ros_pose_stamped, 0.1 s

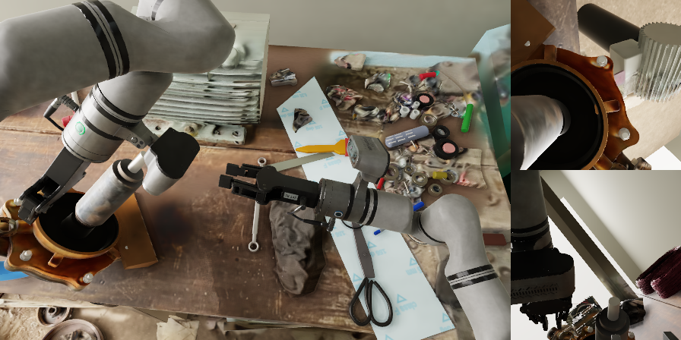R 360 92 213, 13 99 5, 81 -8 -58, 38. L 263 340 256, -39 66 -64, -83 4 55, 19. Camera 127 33 648, 49 5 -87, 9 -100 0
right_pose: {position: {x: 0.3602, y: 0.0921, z: 0.2129}, orientation: {x: -0.632, y: -0.273, z: -0.373, w: 0.622}}
right_gripper: {position: 0.0383}
left_pose: {position: {x: 0.2627, y: 0.3404, z: 0.2562}, orientation: {x: -0.549, y: 0.720, z: 0.421, w: 0.052}}
left_gripper: {position: 0.0191}

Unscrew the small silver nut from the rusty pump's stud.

right_pose: {position: {x: 0.3600, y: 0.0977, z: 0.2147}, orientation: {x: -0.625, y: -0.277, z: -0.361, w: 0.634}}
right_gripper: {position: 0.0373}
left_pose: {position: {x: 0.2569, y: 0.3353, z: 0.2578}, orientation: {x: -0.531, y: 0.725, z: 0.438, w: 0.038}}
left_gripper: {position: 0.0179}
